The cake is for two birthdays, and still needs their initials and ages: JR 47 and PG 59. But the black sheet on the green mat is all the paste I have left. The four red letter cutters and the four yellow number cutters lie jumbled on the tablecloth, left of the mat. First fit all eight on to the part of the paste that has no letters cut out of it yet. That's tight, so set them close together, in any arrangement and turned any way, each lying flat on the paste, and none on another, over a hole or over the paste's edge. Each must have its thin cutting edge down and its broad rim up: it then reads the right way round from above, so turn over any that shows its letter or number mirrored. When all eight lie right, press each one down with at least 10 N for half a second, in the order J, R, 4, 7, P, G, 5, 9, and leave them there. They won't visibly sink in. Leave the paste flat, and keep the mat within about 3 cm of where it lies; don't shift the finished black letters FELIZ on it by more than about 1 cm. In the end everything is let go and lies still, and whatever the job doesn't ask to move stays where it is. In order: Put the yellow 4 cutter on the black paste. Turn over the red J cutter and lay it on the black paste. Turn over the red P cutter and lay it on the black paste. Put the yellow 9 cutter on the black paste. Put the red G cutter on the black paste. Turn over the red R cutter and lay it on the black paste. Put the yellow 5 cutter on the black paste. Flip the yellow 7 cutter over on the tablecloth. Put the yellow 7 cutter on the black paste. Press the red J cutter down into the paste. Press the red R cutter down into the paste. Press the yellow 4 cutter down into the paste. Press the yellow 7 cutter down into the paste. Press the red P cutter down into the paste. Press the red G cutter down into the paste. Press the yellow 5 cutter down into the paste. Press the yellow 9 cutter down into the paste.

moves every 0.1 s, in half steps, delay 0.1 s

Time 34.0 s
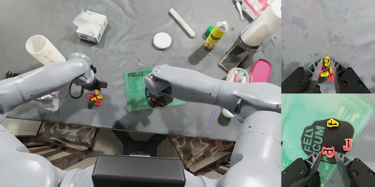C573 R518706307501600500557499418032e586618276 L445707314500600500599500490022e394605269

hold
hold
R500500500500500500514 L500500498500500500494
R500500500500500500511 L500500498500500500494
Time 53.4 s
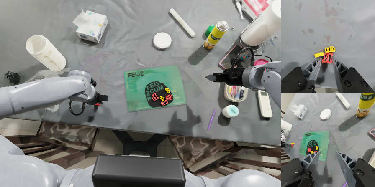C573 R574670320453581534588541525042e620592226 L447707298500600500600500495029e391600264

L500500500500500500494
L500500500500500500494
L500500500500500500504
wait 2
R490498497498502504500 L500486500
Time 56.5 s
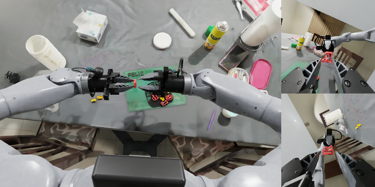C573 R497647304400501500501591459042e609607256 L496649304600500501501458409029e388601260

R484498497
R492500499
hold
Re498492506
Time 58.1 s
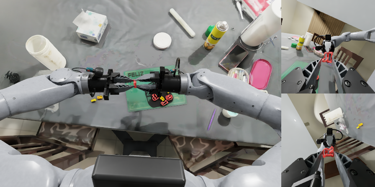C573 R495647304400500500501591460031e608607258 L496649304600500501501458409029e388601260

R500500500500500500504
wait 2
L500500500500500500514
L500500500500500500508
hold
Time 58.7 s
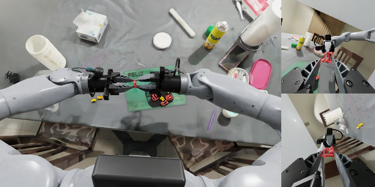C573 R495647304400500500501591459031e608607258 L496649304600500501501458409038e388601260

hold
hold
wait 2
L484500499
L470500500
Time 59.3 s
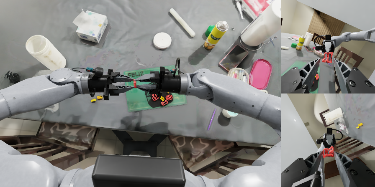C573 R495647304400500500501591459031e608606258 L495649303600499501500458409037e387601258

R506510502501498490500 L448516502493488509500
R510520503503496482500 L434530501485478517500
R533550511508494455500 L419556496468458533500
R553580516512490429500 L413576497455440544500
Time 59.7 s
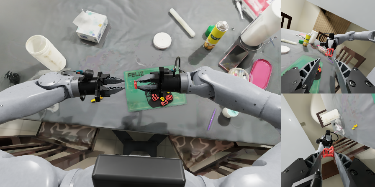C573 R497654304402519496519590462031e609603259 L483656305597515518523449417037e383596247

R568588523517488416500 L407582487449432546500
R568590525519486412500 L407582487450430548500
R566590523517484410500 L409580485450432548500
R562592519517482410500 L412578483449434546500
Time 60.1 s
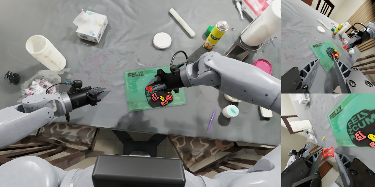C573 R513676308435576494574562475031e606594265 L462675304565559548576445466037e380590229

R558592518517482412500 L415578485451436546500
R557592514515482413500 L419578486451436546500
R539578509511484433500 L443564492463452535500
R520564504507488455500 L466554497474468524500
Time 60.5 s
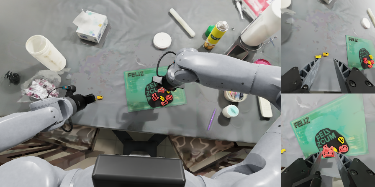C573 R526694312490599500599510488030e594592277 L444692300519589541593471522037e380591231

R510550499502494478500 L480546502487484513500
R500540494500498494500e486536505 L496538502
R500522498e500528498 L500524496
R500510494 L500510496
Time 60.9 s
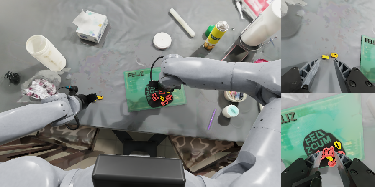C573 R527702312500600501600500491030e587595282 L441699301510592537593477530037e381594240

hold
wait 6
R502506500 L502502502496506502505
R502514498498502500500 L506502506492512505505
R502516500 L518502519479532514500
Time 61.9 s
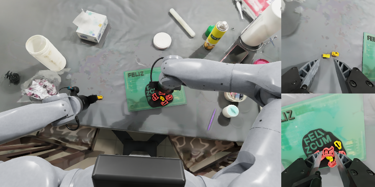C573 R527703312499600500599501490030e588597282 L442700300511594533594480527041e382595245

R500516498 L526504528470552520500
R498514498e500520496 L534500545470558520500
R498512498e502522496 L533504542468558523500
R498508498 L525500534479540516500
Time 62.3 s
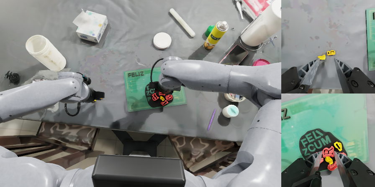C573 R527706312499600500599501490030e587599282 L447702304503600504599498490041e388597260

L518498523491520507500
L505500510496508502500
L500498506
hold
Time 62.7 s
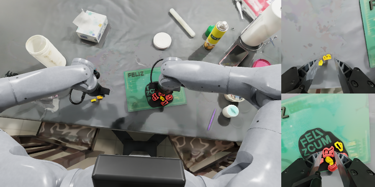C573 R527706312499600500599501489030e587600282 L449702307500600500598500481041e393598269

hold
hold
R500500500500500500514 L500508500500500500494
R500500500500500500507 L500518500500500500494
R500488500 L500524498500500500495
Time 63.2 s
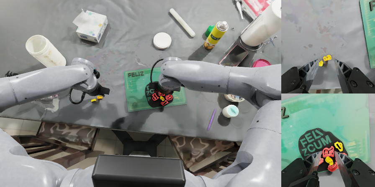C573 R527706312499600500599501490039e588600281 L449703307500600500598500481036e393599269

R500474500 L500524498
R510454503504498504500 L500520498
R523440506507496508500 L500516498
R559436513515492515500e585472431 L500508498
